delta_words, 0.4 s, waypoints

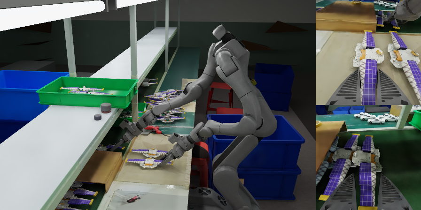R -293 991 1888, -71 70 11, 20 5 98, 70. L 20 987 1678, -70 70 13, 14 -4 99, 48. Camera 1013, 0 34 94, 100 0 0

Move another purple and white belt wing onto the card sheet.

R away 1 tipaway 0 close 2 L left 1 up 1 away 1 tipnear 1 close 36
